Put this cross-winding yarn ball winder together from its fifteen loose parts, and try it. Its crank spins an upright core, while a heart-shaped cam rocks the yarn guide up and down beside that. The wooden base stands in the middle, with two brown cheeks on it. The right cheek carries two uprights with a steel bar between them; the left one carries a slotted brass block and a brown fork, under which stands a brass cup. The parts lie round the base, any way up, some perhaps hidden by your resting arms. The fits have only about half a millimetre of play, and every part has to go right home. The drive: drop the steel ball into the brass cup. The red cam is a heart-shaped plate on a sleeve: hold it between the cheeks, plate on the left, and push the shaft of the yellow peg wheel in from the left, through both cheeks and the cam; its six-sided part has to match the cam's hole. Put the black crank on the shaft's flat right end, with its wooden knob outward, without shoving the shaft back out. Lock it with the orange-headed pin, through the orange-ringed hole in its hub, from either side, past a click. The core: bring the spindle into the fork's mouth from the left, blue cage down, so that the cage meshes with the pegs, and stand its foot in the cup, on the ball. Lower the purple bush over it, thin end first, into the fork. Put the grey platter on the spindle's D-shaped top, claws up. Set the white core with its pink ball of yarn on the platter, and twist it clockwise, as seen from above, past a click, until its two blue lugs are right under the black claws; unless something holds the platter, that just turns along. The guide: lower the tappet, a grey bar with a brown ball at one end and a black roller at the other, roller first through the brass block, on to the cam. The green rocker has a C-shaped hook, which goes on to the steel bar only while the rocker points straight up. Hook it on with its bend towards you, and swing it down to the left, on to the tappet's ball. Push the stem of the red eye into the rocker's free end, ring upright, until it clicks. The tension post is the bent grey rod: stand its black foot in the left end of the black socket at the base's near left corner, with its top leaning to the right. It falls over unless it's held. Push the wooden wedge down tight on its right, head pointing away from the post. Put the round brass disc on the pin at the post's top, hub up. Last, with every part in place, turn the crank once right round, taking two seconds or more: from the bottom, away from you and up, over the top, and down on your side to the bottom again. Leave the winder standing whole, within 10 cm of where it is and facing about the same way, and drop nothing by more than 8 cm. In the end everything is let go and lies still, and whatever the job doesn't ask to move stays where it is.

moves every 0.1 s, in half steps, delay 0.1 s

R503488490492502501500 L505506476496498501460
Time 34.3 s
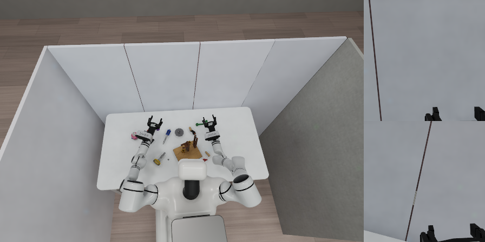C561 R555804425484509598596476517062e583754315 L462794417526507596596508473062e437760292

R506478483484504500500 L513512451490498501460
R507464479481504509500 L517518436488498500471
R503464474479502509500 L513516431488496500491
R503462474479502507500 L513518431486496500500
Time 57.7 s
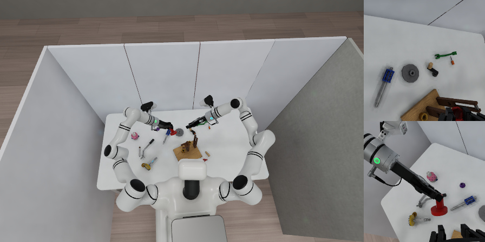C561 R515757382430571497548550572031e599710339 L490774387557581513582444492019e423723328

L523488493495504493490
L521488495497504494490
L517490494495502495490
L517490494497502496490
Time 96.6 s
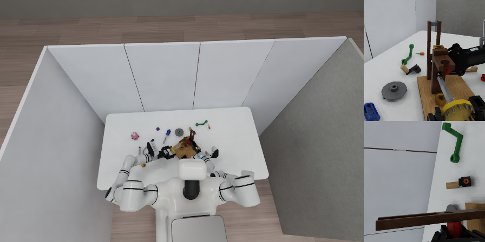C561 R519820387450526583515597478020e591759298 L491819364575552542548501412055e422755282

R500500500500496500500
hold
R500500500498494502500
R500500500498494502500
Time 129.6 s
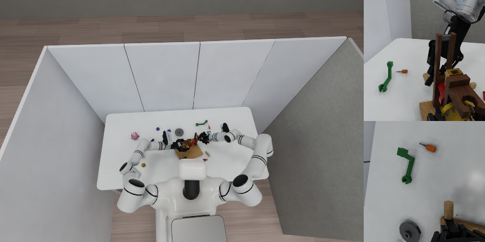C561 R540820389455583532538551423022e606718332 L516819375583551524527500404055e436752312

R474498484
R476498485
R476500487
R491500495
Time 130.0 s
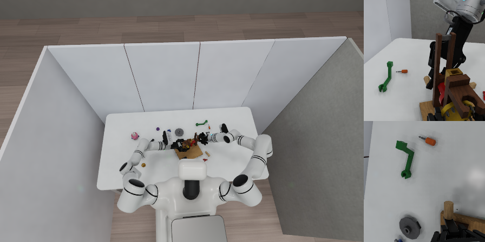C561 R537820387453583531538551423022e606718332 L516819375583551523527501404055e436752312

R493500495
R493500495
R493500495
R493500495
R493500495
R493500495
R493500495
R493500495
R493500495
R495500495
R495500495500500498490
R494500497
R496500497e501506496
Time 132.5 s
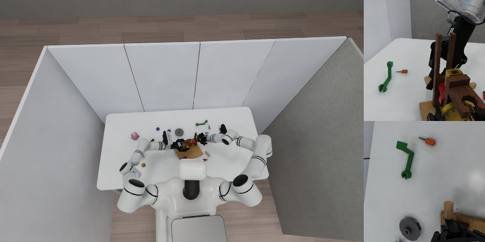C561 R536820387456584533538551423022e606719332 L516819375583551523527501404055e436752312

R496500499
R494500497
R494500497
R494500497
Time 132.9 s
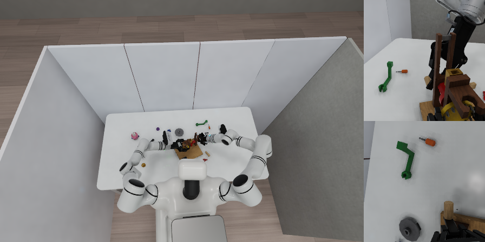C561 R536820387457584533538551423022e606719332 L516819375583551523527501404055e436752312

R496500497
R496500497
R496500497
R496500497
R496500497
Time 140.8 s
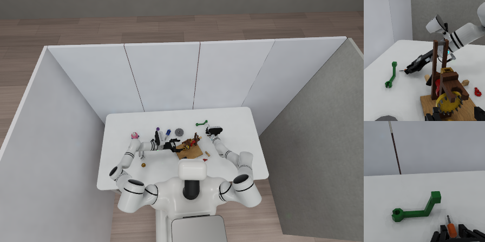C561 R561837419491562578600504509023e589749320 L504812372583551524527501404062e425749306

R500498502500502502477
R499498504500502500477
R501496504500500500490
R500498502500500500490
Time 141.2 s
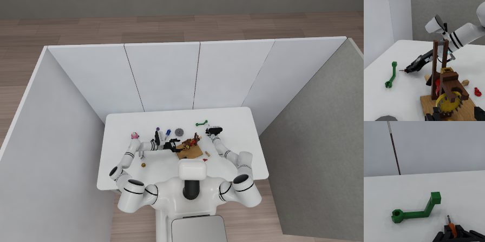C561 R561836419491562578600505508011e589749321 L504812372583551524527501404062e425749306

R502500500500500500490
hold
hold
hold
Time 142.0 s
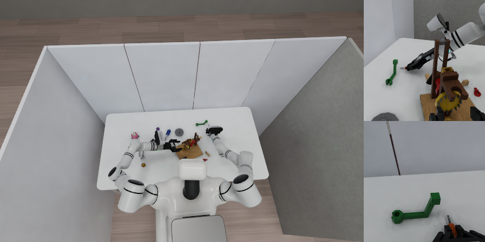C561 R562835419491562578600505507011e591746322 L502810371581553525532497405030e421747303

R497452504 L442476494486476512491
R497440490495502505490 L438476494486474514500
R500434474490506513490 L439480492484474516500
R498452484495502507490 L462488495492488511500
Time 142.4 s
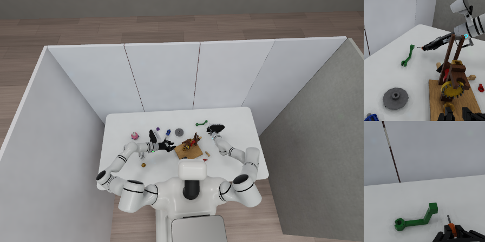C561 R562825416491565575599510503011e599739324 L490806370569565532551487415021e410741298

R500464472490504511490 L462492497495488509500
R502462452481510520490 L448494493484476512500
R504466472488504511490 L462494497493486509500
R502464472488504511490 L464496497495488509500
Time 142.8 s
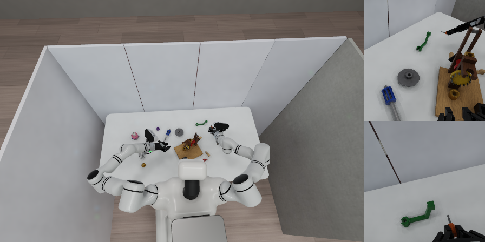C561 R563818410488571569598520497011e608729325 L483805369561571534561485422021e404733297

R504460452481510520490 L450502493484478512500
R506466471490506513490 L464500495491486509500
R504466470488506515490 L466504497493486509500e492486497
R502460452479512521490 L450510493484478512500
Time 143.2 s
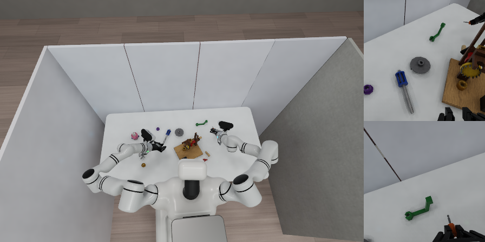C561 R564813402484576562595529489011e613720325 L475806368553577535571483432021e401728297

R506464473490506513490 L464506495491488509500
R500468472488506513490 L464506497490486511500
R498466453479512521490 L450512493482476512500
R495460459481512524490 L441512492482476514500
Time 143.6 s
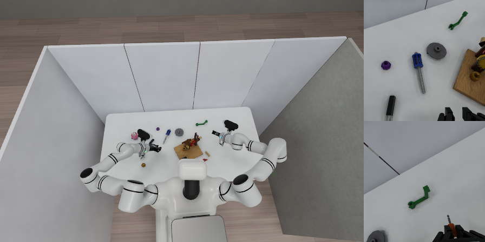C561 R564806393477582552587541474011e618707324 L465809366540586533583481448021e400724298

R491470460479512523490 L441512492482474516500
R482480469479510521490 L441512492482476516500
R479484477479510521490 L443512492482476514500
R474494484479514523490 L436514493482474516500
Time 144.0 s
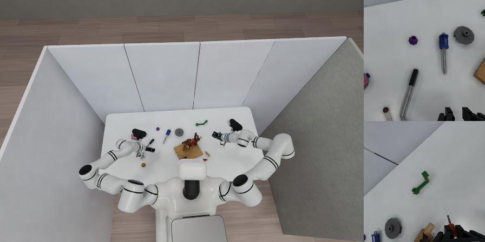C561 R560802385467585541577550460011e618697324 L454811364527592527592483465021e400721300

R472502496481514522490e507526495 L438514494482474516500
R462510495479514521490e518562486 L440512496482474514500
R455512492476518525490 L438512494482474514500
R454510494478514525490 L442512494482474514500
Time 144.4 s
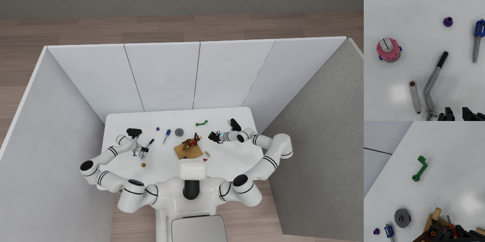C561 R553803382456584531563554444011e618700324 L442814362512598517599490487021e401719305

R462512495479512521490 L452512496484478512500
R474508499486510514490 L468508498489484509500
R476506499488508513490 L478506499491488505500
R476508495488506513490 L484504500494492503500
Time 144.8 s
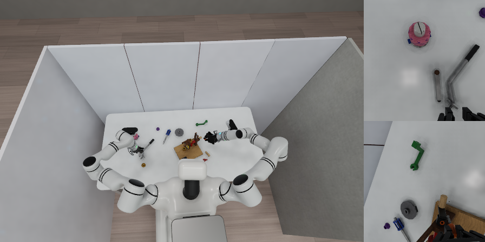C561 R546805381447581525551554433011e617709324 L432817361503600508600497502021e403718309

R478508495488506511490 L486504500496494503500
R482506498491506509490 L490504499496494503500
R488502498495504507490 L494502499498496502500
R490504497495502507490
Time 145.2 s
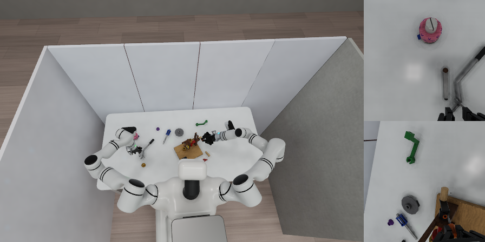C561 R542806380442579521544552427011e616714325 L429817360500600505600500507021e404719311

R488504496493504507490
R486504498491504507490
R486504498493504507490
R492502499
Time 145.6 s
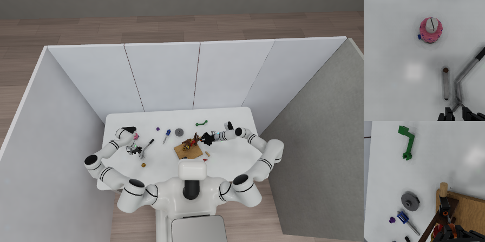C561 R539807380438576519539550423011e615716325 L429817360500600505600500507021e404719311

hold
hold
hold
R498500502497500504490
R497502506493498507490
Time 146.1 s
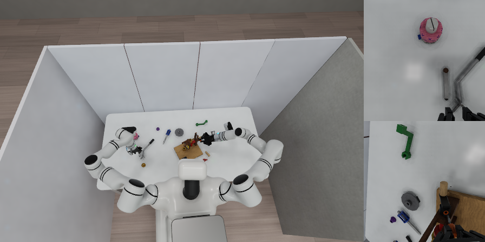C561 R538807380437576518538550422011e615718325 L429817360500600505600500507021e404719311

R499508506493500505490
R497508508
R493506505
R495506505
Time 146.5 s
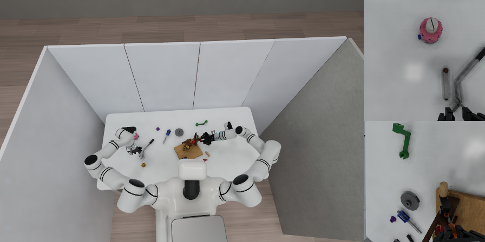C561 R538809381435575516537549421011e613721325 L429817360500600505600500507021e404719311

R495508505
R493508505
R495510505
R495512507
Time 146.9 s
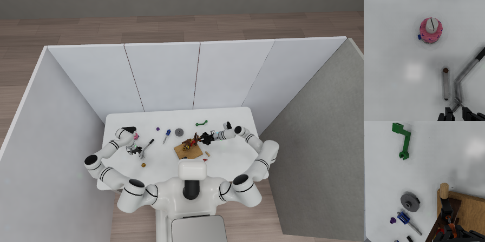C561 R537811382435575516537549421011e611723326 L429817360500600505600500507021e404719311

R495514507
R495514505
R496508503
R496508503
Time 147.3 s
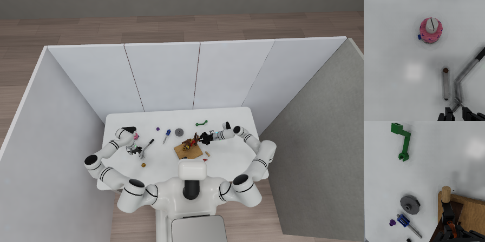C561 R537813383435574516536549421011e609725327 L429817360500600505600500507021e404719311

R495512505
R496508503
R498504502
R498504502
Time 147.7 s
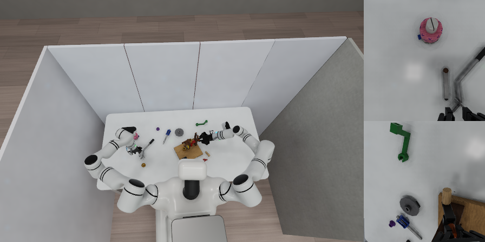C561 R536814383435574516536549421011e608726327 L429817360500600505600500507021e404719311

R498504502
R498504502
R498504502
R498504502
R498504502
R498504502
R498504502
R498504502
R498504502
R498504502
R498504502
R498506502
R496508503
R497506504
R497506504
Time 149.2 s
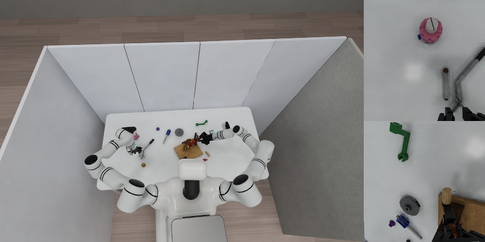C561 R536814384435574515536548420011e608726327 L429817360500600505600500507021e404719311

R498506502
R498506502
R498506502
R498506502
R498506502
R498506502
R498506502
R498506502
R498506502
R498506502
R498506502
R498504502500500500514
R500500500500500500514
R500500500500500500511
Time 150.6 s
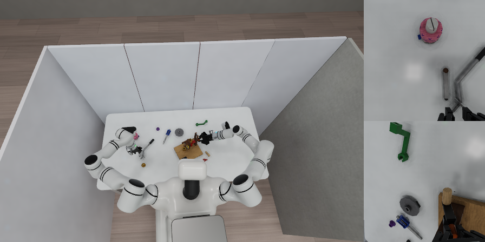C561 R536815384435574516536549420022e607726328 L429817360500600505600500507021e404719311

hold
hold
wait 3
R510490497 L500502502500490500500
R519478494 L499502504500482500500
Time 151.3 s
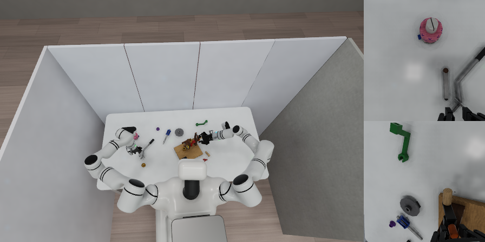C561 R537814384435574515536548420024e608725327 L429817361500600505599499510021e404719311

R525470493 L499502506500472500500
R523468493 L499502508500466498500
R529462494 L499502510500464498500
R535456493 L499502510500462498500
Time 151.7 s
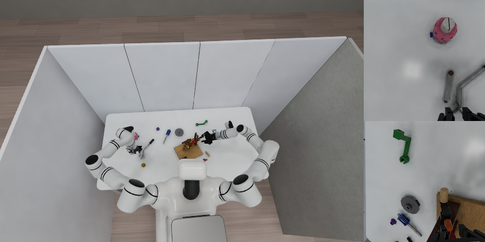C561 R541809382435574515537548420024e612722326 L429818362500600505595498530021e405720311

R523472497 L501502508498464498500
R506490499 L499502508498464498500
R498496498 L499502510500464498500
L499502508500464500500
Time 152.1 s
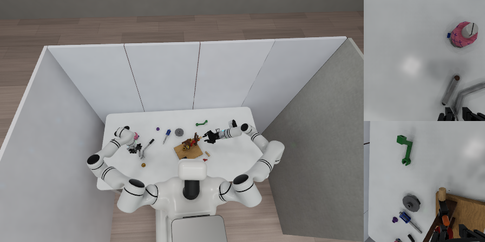C561 R545805382435575515537548421024e615718324 L429819364501600505581497559021e406721312

L501504508500464500500
L501502510500464498500
L501502508500464498500
L499502508500464498500
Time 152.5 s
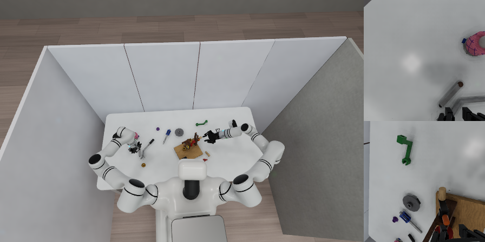C561 R545804382435574515536548421024e615718324 L428819366500600505564496577021e407723313

L501502508500464498500
L499502510500462498500
L501502510498464498500
L499502508498464500500
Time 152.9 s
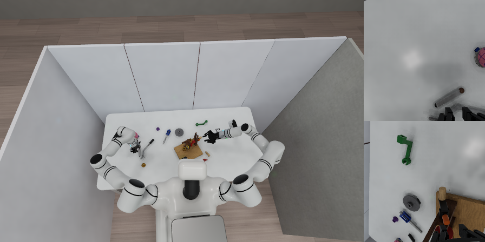C561 R545804382435574516536548420024e615718324 L428820367501600505540495592021e408724314

L501502510500464500500
L501502508500464498500
L499502508500462498500
L499504508500464498500
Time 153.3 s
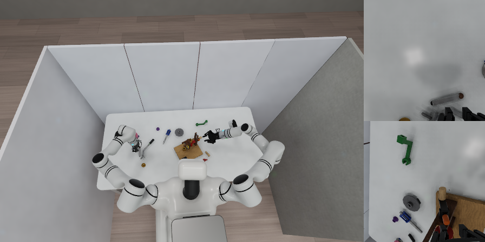C561 R545804382435574516536548420024e615718324 L428820369500600505508495600021e410725315

L501504508500464498500
L499502508500464498500
L501502510500464498500
L499502510500462498500
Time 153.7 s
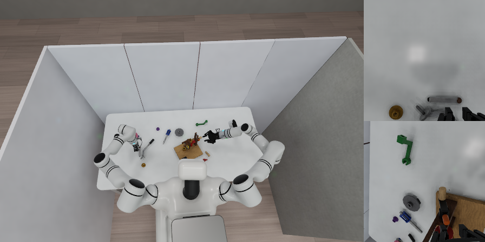C561 R545804382435574516536548420024e615718324 L428821371501600505484495599021e411726316

L501502508498464498500
L499502508498464500500
L501502510500464500500
L501502508500464498500e512514504
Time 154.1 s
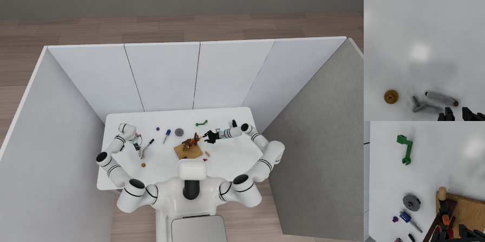C561 R545804382435574516536548420024e615718324 L427822372500600505457495590021e414728318

L499502508500464498500
L501504504498462498500
L501504506498462498500
L501502510500464498500
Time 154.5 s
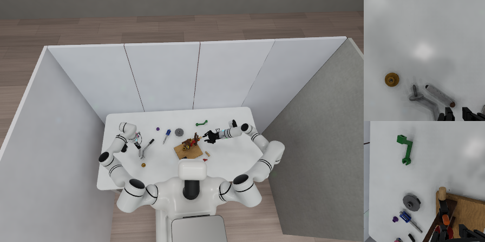C561 R545804382435574516536548420024e615718324 L427822374500600505433496574021e416729319

L499502508500464498500
L501502508500464498500
L501502508500462498500
L501502508500462498500
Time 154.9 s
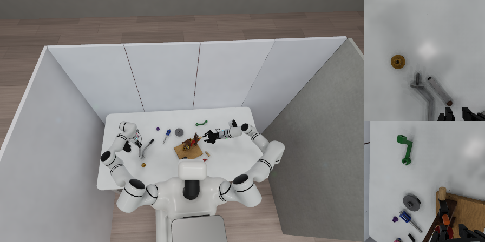C561 R545804382435574516536548420024e615718324 L427823376501600506415497553021e418730320

L499502508498464498500
L501502508498464498500
L501502510500464500500
L501502508500464500500
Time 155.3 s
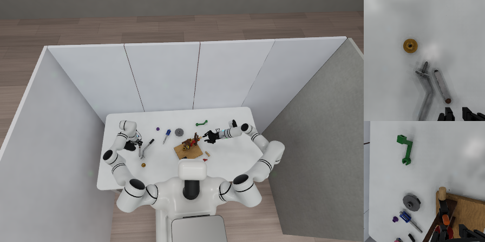C561 R545804382435574516536548420024e615718324 L427823377500600506404499527021e420730322

L501502508500464498500
L501502508500464498500
L499502508500470498500
L501500508500478498500
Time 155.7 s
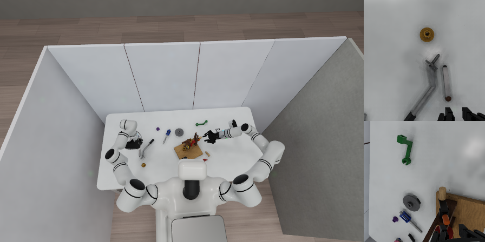C561 R545804382435574516536548420024e615718324 L427824378500600506400500500021e422731324

L499500506500488500500
hold
hold
hold
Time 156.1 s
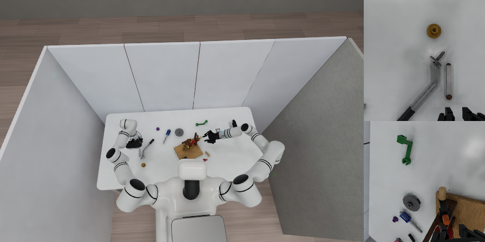C561 R545804382435574516536548420024e615718324 L427824379500600505400501493021e423731324

hold
L502512482
L503526464
L500522470
L500526484498502498500
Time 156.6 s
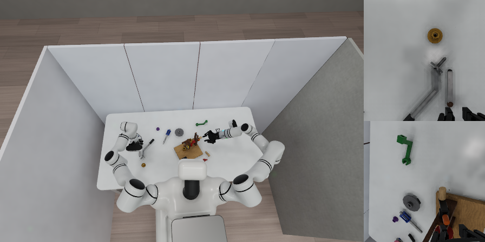C561 R545804382435574516536548420024e615718324 L427827376500600506400500492021e422733321

L501530492
L500534488
L501522492
L501518494
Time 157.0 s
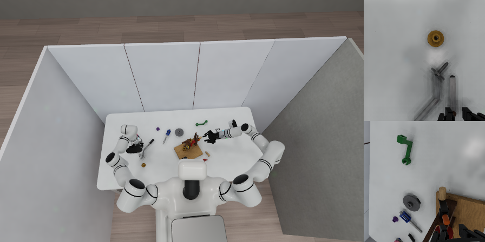C561 R545804382435574516536548420024e615718324 L427832374501600505400501493021e422735320

L498518498
L498518498
L500508500
L502508500
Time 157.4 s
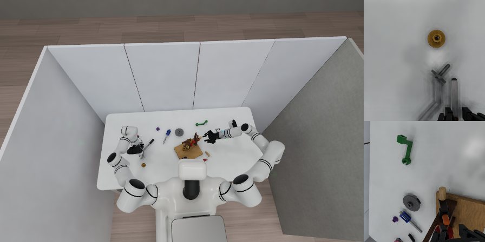C561 R545804382435574516536548420024e615718324 L427836374501600505400501493021e424736320

L500512500
L500516498
L500512500
L500506500
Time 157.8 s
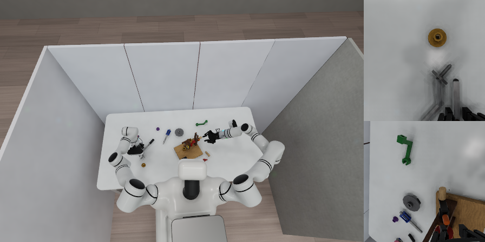C561 R545804382435574516536548420024e615718324 L427838374501600505400501493021e425737321

hold
L500500500500500500479
L500500500500500500479
L500500500500500500491
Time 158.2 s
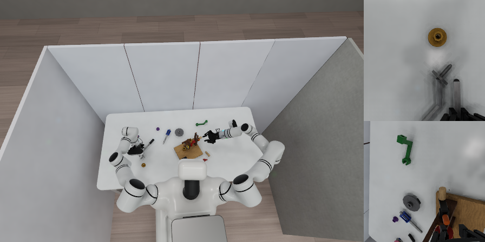C561 R545804382435574516536548420024e615718324 L427838374501600505400501493009e425737321

L500500500500500500492
L500500500500500500492
L500500500500500500492
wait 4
L500490500
L500480502
L496464501
L496452499
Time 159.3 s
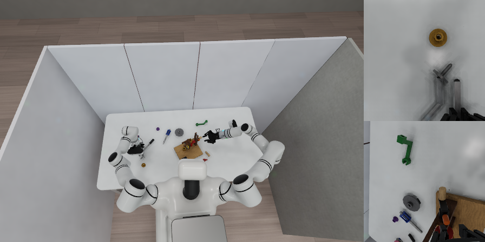C561 R545804382435574516536548420024e615718324 L428836374501600505400501493009e423736320

L503434492508506497492
L508422483515510492492
L511420465520514489492
L514420459526516487492
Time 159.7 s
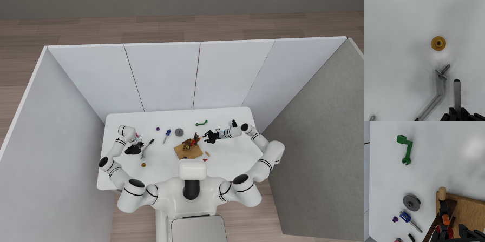C561 R545804382435574516536548420024e615718324 L430822372506599512400507498009e414734312

L520424456528518488492
L523428461530520488492
L534438470530520486492
L541446477528518486492
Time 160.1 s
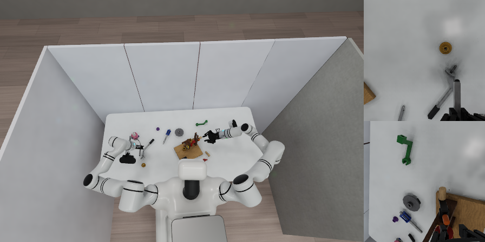C561 R545804382435574516536548420024e615718324 L437807365519593531402516514009e403733292

L552458487528516484492
L559466496528516484492e513526435
L539482497515510490492
L542488504513508490492
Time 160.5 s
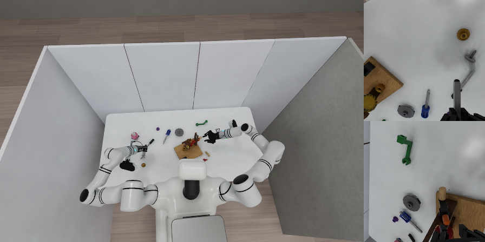C561 R545804382435574516536548420024e615718324 L447799363533583544407522530009e402735278

L559486512522514489492
L552490507517510490492
L551490509518510488492
L563488514522514487492
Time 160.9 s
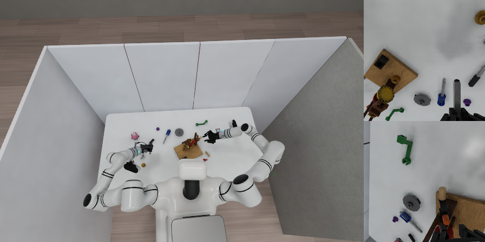C561 R545804382435574516536548420024e615718324 L457796365543574552412523541009e405740273

L549494509516510488492
L551494509516510488492
L561492514520512487492
L551492511516508488492
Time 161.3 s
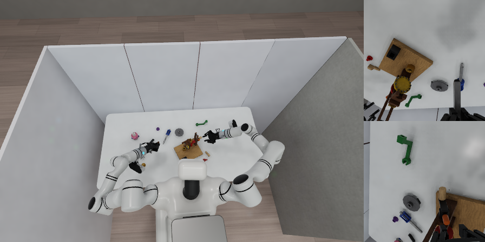C561 R545804382435574516536548420024e615718324 L469794368554562557418523553009e410744270

L549492511515508490492
L561490514522514489492
L549494511516510488492
L549494513516508488492
